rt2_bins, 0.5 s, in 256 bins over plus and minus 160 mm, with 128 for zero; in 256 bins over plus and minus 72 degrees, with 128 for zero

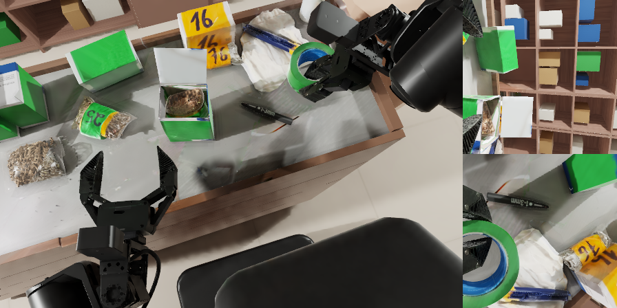R 435 -200 74, 25 35 -90, 84 -54 2, 21. L 387 162 165, 97 -21 -10, -21 -98 3, 95. Camera 153 49 745, 26 -8 -96, -29 -96 0

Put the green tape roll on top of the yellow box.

0 186 201 162 123 132 150 255 128 128 128 128 128 128 0
